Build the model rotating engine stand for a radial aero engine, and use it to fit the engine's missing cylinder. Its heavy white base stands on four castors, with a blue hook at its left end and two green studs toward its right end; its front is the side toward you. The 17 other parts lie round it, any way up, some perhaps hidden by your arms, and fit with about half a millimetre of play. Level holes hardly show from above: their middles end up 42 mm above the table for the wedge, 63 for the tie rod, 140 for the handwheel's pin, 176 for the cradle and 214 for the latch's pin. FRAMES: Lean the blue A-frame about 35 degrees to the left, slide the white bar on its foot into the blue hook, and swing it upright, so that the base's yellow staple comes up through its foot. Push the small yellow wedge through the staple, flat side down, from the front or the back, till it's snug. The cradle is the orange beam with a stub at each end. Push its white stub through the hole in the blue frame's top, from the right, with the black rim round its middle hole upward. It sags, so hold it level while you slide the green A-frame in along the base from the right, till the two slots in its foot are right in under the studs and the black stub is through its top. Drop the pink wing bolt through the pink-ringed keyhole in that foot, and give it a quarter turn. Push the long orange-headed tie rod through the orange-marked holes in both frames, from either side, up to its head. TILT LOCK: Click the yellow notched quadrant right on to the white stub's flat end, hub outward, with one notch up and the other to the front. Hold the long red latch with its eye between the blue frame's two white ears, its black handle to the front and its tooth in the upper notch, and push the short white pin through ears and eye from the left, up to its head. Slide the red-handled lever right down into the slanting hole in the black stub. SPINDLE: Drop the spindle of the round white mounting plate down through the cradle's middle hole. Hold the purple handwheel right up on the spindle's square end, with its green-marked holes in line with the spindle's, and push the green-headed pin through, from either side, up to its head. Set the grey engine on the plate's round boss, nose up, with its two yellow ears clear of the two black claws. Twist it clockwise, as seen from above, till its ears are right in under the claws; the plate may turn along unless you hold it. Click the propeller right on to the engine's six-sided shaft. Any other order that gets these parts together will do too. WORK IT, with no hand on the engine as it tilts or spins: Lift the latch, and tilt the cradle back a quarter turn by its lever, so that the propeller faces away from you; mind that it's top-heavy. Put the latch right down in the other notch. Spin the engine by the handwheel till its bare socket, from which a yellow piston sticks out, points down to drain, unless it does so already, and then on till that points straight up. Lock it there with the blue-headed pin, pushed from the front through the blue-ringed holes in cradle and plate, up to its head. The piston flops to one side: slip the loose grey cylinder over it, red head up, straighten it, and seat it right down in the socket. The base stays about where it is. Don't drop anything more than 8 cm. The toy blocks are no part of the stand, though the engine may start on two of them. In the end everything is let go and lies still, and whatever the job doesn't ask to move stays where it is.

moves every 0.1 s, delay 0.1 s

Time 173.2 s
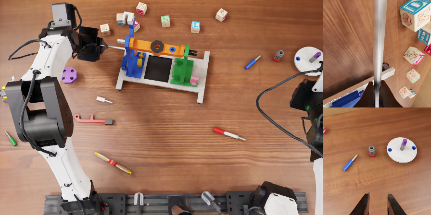C573 R597665320522562575596500472019 L453705369538583542514450585006

L502503499
hold
hold
hold
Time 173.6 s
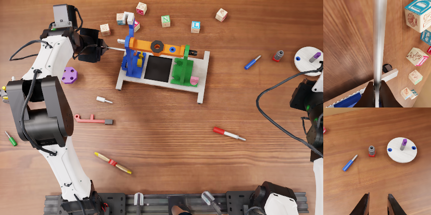C573 R597665320522562575596500472019 L453706369538583542514450586006

hold
L502499500
L504499499
L505499499
L504499498
L504497499
L503496499
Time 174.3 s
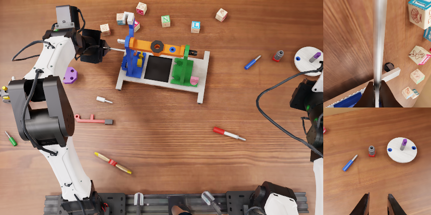C573 R597665320522562575596500472019 L455707368538583541514451586006

L504494500501501500494
L506494500
L507493500
L509493499
L510493499501502499494
L511493498
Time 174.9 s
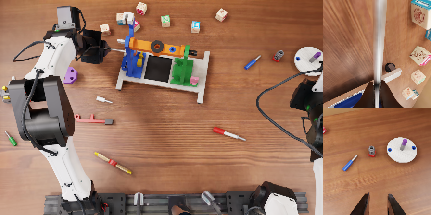C573 R597665320522562575596500472019 L455707368538583541514451586006

L513493498
L514493498501503499494
L514492498501503499494
L514492498501503499494
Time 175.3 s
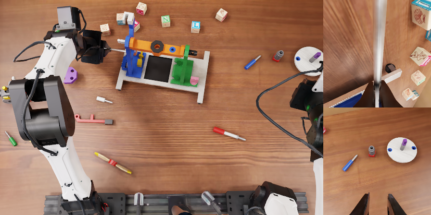C573 R597665320522562575596500472019 L455708369538583541514451586006

L514492498501503498494
L514492498501503498494
L514492498501503498494
L513492498501503498494
L513492498501503498494
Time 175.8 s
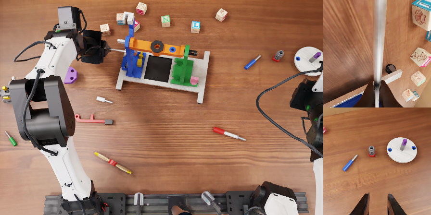C573 R597665320522562575596500472019 L455708369536584541514452586006

L512492498501503498494
L512492498501503497494
L512493498501503496494
L512493498501503496494
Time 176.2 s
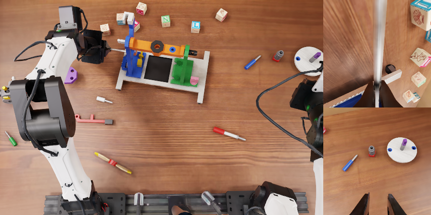C573 R597665320522562575596500472019 L455707369535584541514452586006

L512493498501503496494
L512494498501503496494
L511494498501504496494
L511494498501504496494
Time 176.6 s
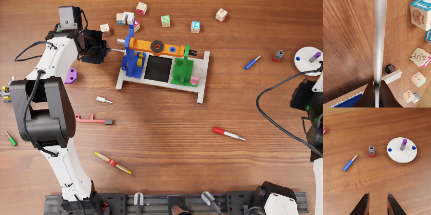C573 R597665320522562575596500472019 L455707368535584542514452586006

L511494499501503496494
L511494499501503496494
L511494499501503496494
L511494499501503496494
L505495499500502497494
L498497500500501498494
L494498501500500499494
L490498503
L487499503501499500494
L484500504
L484500504
L485500504
L485498504
L486496504501501498494
L486494505501502497494
L486493506502502497494
L487495508503502498494
L487497507503501498494
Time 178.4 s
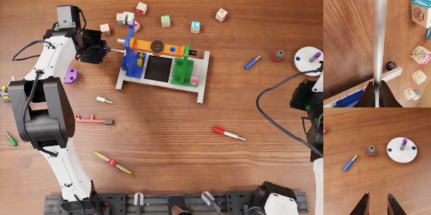C573 R597665320522562575596500472019 L455706368537584540515452586006

L487498507
L487498506
L489499506
L491501506
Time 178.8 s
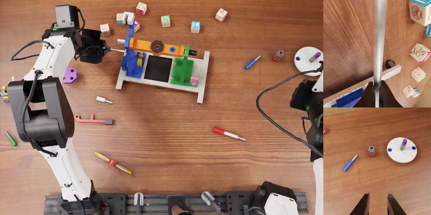C573 R597665320522562575596500472019 L455705368540582540516451586006

L492503505
L493504504
L494505504500498502494
L495505504500498502494
L495505504500498502494
L494505504500498502494
L494505504500498502494
L494505503500498502494
L495505503500498502494
L495505503499498502494
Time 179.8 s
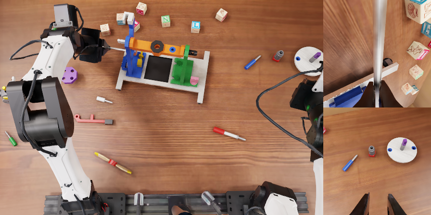C573 R597665320522562575596500472019 L455705369540582541516450585006

L495504502499498502494
L495503501499498502494
L494502500499498502494
L495501500499498502494
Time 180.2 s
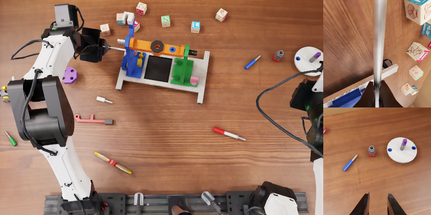C573 R597665320522562575596500472019 L455705369540582541516450585006

L495501500500498502494
L495501500
L495501500
L495501500
L496501500
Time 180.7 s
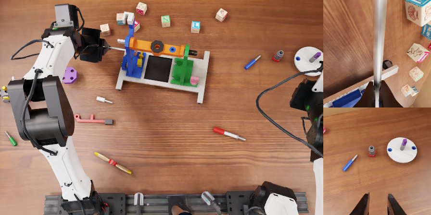C573 R597665320522562575596500472019 L454706369539582541515450585006

L497501500
L498500499
L498500499
L499501498
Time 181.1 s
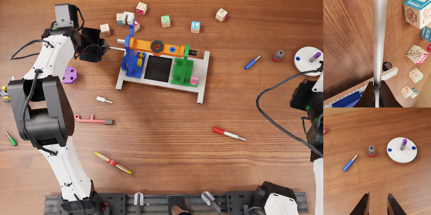C573 R597665320522562575596500472019 L454706369538582542515450585006

L499501498
L499501498
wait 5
L500498500
L501497500
L502497499
L503497499
L504497499
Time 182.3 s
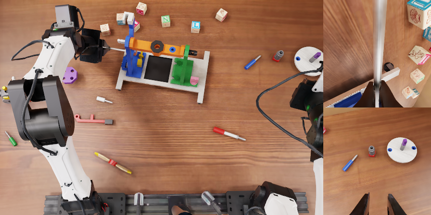C573 R597665320522562575596500472019 L454707369539583541515451586006

L506495500
L508494500
L509493500
L510492500501501499494
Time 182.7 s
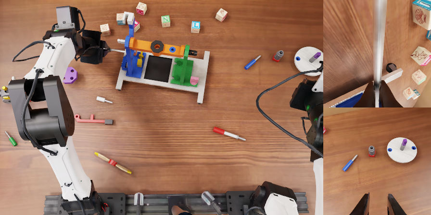C573 R597665320522562575596500472019 L455708368538583540514452586006

L511491501
L512490501502502499494
L513490500502503499494
L514490500502503499494
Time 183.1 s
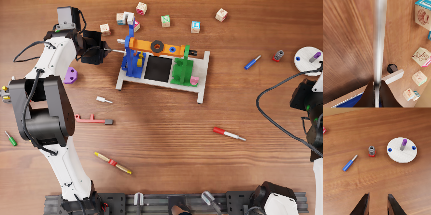C573 R597665320522562575596500472019 L455708368538584540514452587006

L514490500502503498494
L514490500502503498494
L514490500502503498494
L514490500502503498494
L514490500502503498494
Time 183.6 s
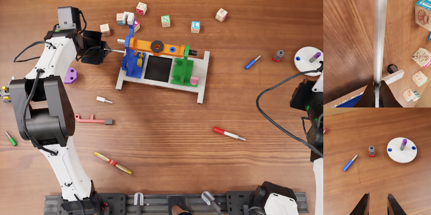C573 R597664320522562575596500472019 L455708368537584540514452587006

L514490500502503498494
L513491500502503497494
L513492500502503496494
L513494500501503496494
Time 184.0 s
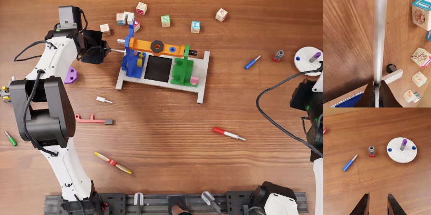C573 R597664320522562575596500472019 L455707368535584541515452586006

L512495499501503496494
L512496499500503496494
L511496499500503496494
L511496499500503496494
L511496500501503496494
L511496499500503496494
L511496499500503496494
L511496500500503496494
L511496499500503496494
L511496500501503496494
L511496500501503496494
L511496499500503496494
L504497499500502497494
L498498500500500498494
L493499501500500499494
L489500501500499500494
L486500502
L483501502500498501494
L484501502
L484501502
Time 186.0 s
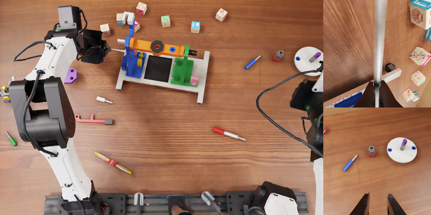C573 R597664320522562575596500472019 L455707368536584541514451586006

L485500503500499500494
L485499503500500499494
L485497504
L484498505501501500494
L483499505
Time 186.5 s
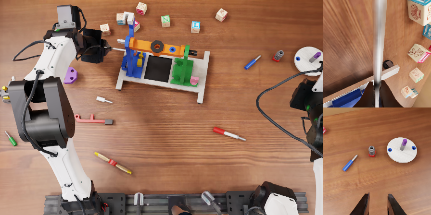C573 R597664320522562575596500472019 L455706368538583541514451586006

L483500505
L483500505
L483500505
L485501505
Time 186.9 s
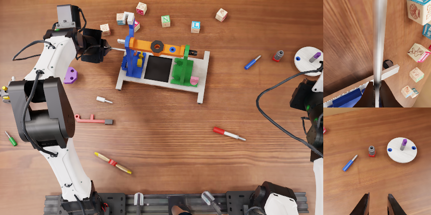C573 R597664320522562575596500472019 L455705369538583541515451586006

L487502505
L491502504
L492502503
L492503502
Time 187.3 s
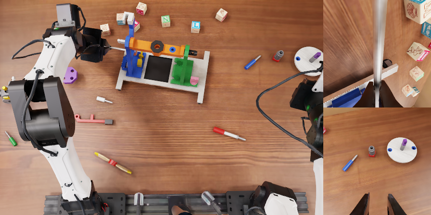C573 R597664320522562575596500472019 L455705369539583541516450585006

L492503502
L492503501
L492504501
L492503501
L492504501
L492503501
L493503501
L494503501
L495503501
L495502501
L495502501
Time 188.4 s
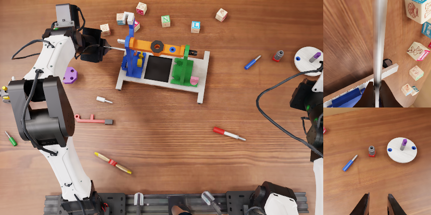C573 R597664320522562575596500472019 L455705369540582541516450585006

L495502501
L495502501
L496502501
L497503501
L497505499499499503494
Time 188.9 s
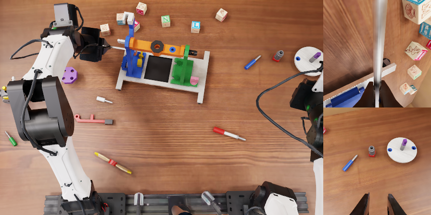C573 R597664320522562575596500472019 L455704369541581541515449585006

L497505499499499503494
L497505499499499503494
L497506499499499504494
L496506498500498504494
L496506498500498504494
L497506497
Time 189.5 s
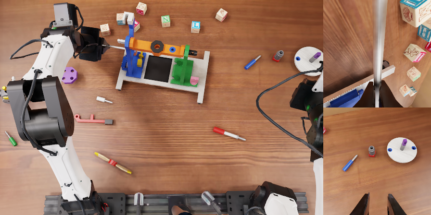C573 R597664320522562575596500472019 L454705370538582543515449584006

L498505495
L499504495
L500504495
L500502497
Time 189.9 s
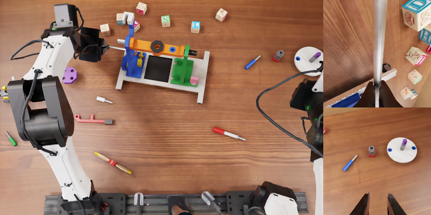C573 R597664320522562575596500472019 L453706369537583542515450585006

hold
L501497500
L501497500
L501497500
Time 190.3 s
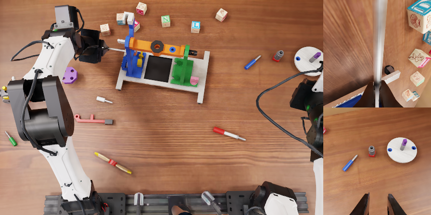C573 R597664320522562575596500472019 L453707369536583541515451586006

L501497500
L501497500
L501496500
L501496501
L501496501
L501497501
L501497501
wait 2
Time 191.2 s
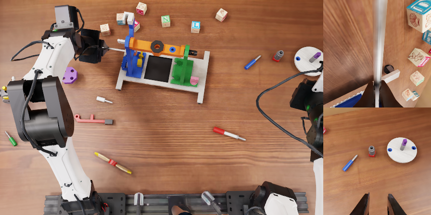C573 R597664320522562575596500472018 L453706369537583542515450586006

hold
L500498500500501498494
L500497500
L500497500
L500497501
L500497501
L500496501
L500497501
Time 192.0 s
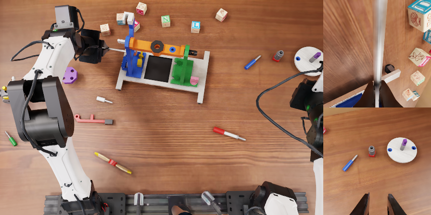C573 R597664320522562575596500472018 L453707368537583541515451586006

L500497502
L499497502
L499497502
L499499501
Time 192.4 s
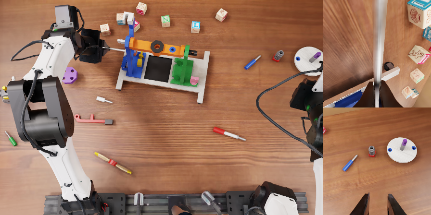C573 R597664320522562575596500472018 L454706369539583541515450586006

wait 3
L501500501
L503500500
L504500500
L505500500
L505500500
L507500499
L509500499499500499494
L511500498
L511500498
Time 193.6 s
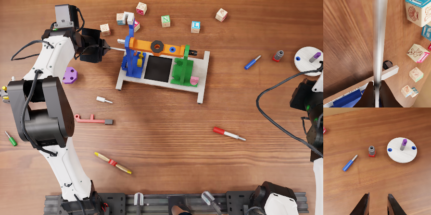C573 R597664320522562575596500472018 L455705369539582541515450585006

L512500498500501499494
L511500498
L511501497
L510501497
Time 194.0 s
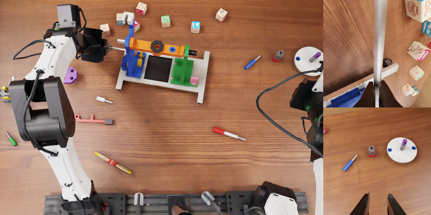C573 R597664320522562575596500472018 L456705369539582541516450585006

L510501496
L510501496
L509501496
L509502496
L509501496
L508501496
L505500497
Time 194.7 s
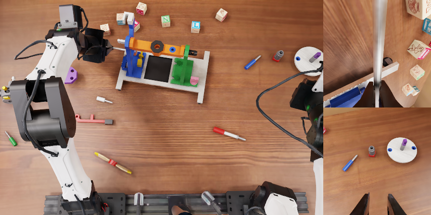C573 R597664320522562575596500472018 L458706369539582541516450585006

L502500498
L502500498
L502500499
hold
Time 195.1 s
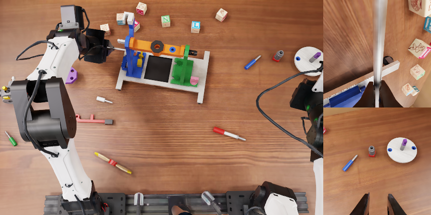C573 R597664320522562575596500472018 L458706368539582541515450585006

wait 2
L503500499
L504500499
L507500498
L510500497
L513501497
L514501497
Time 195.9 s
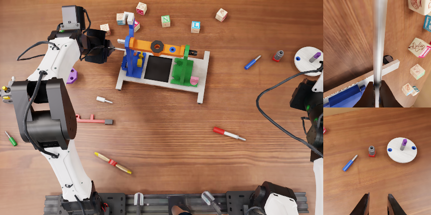C573 R597664320522562575596500472018 L459705368538582542515450585006

L514501497
L514501497
L514502497
L511502497
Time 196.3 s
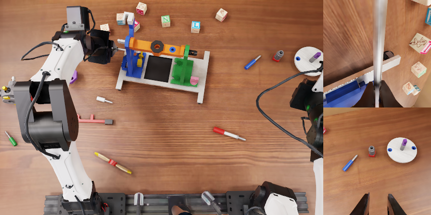C573 R597664320522562575596500472018 L462705368538582542516450585006

L508502498
L506502498
L506502499
L505501499
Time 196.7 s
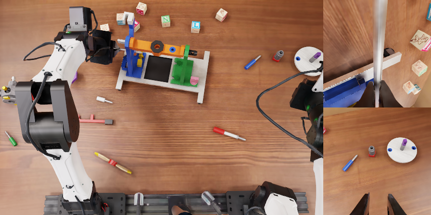C573 R597664320522562575596500472018 L463705367539582542515450585006

L505501499
L504501499
L504501499
L503501499
L503501499
L502501499
L502501499
L502501499
L502501499
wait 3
L501501500499500500520
L501501500499500500520
L500501501500500501514
L488502504500497504500
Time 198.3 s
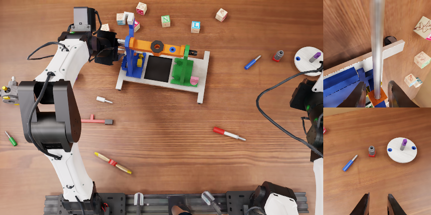C573 R597664320522562575596500472018 L469705366544581539517450585024

L483503505500495505500
L484503505500496505500
L483503505501496505500
L483502505501496504500
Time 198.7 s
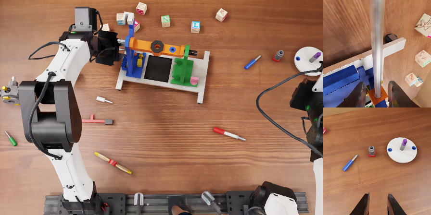C573 R597664320522562575596500472018 L468705366542582539517450585024

L483493500501497503500
L484485494
L486480492
L487476493
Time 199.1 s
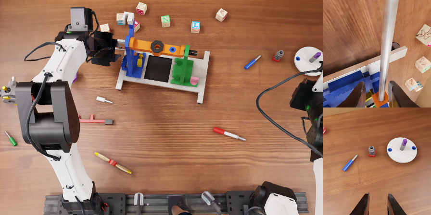C573 R597664320522562575596500472018 L463703365540583540515452586024

L491484495
L493494497
L495499498
L496500498
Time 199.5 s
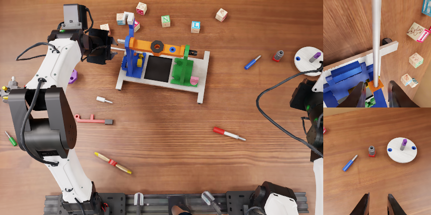C573 R597664320522562575596500472018 L462699364540582541515450585024

L496500498
L496500498
L496500498
L498500498
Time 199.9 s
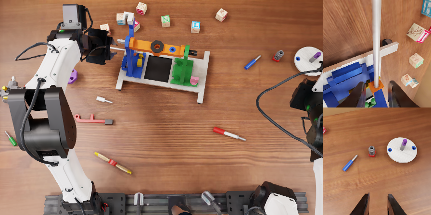C573 R597664320522562575596500472018 L461699364539582541515450585024

L499500498
hold
hold
hold
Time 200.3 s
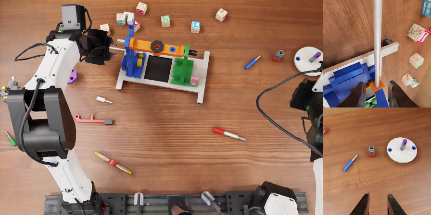C573 R597664320522562575596500472018 L461699364539582541516450585024

hold
R491497506501498499500 L492495498500503498500
R481494511503497497500 L484490496500506496500
R465502529504495495500 L469492504504514489505
R457512542505496494500 L460493515510522483505
R447529542503498494500 L453504519517525478505
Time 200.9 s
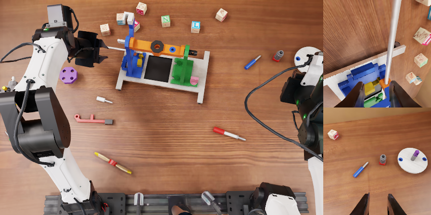C573 R584662331515555582599498483018 L450696362547580536518451585029

R443540533502500494500 L453515515521526475500
R439541520503501495500 L457511512527522475500
R438540511505502495500 L458502514533518476500
R436538498507503496500 L466496514533512479500
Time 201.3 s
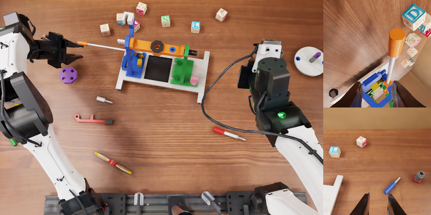C573 R558672342508548587600494493018 L430701363570561537518435574031

R436538489507503497500 L472496515533507483500
R439537477508503499500 L490499515526505487500
R441535471509503500500 L504501516519504489500
R445534465510502501500 L509502513512503492500
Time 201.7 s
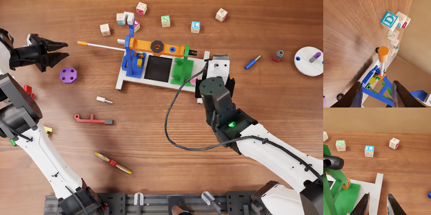C573 R530682337501538593600496501018 L421701366577543547513417554031

R449534463510502502500 L508503509506502493500
R462533479508503501500 L509506505502502493500
R473531497506503501500 L508507505501502494500
R491522512503504499500 L508508505501501494500
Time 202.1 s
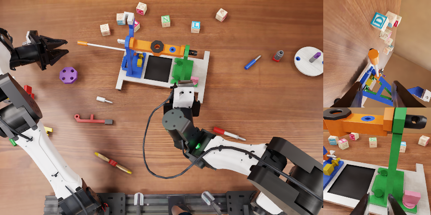C573 R512693330495528596600501505018 L421699367578539549512414550031

R497510518502504499500 L507508505502501495500
R500500514502503500500 L507507503500501495500
R502499509 L508506501499501496500
R502500504 L505504501
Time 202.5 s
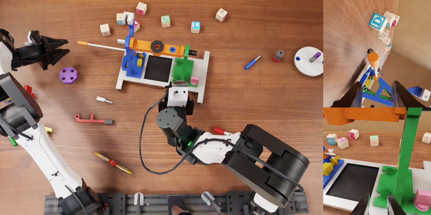C573 R510695333497526596600501503018 L422701368580535549509413549031

R502500504 L503500501
R502500504
R502500503
hold
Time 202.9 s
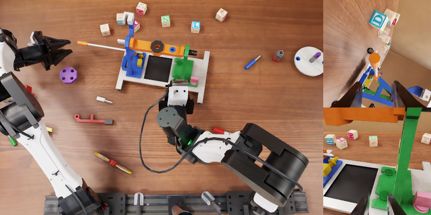C573 R511696334497526596600501503018 L423701368580535549508413548031

hold
hold
L506504504499500500500
L513508507499501499500
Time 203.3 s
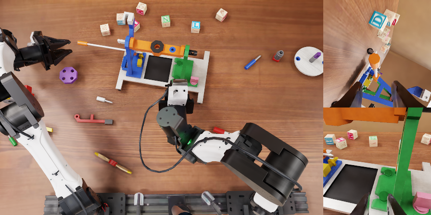C573 R511696334497526596600500503018 L423702369580535549509412547031

L513507505497501498500
L515507505496500498500
L512508505497500498500
L509507502496499498500
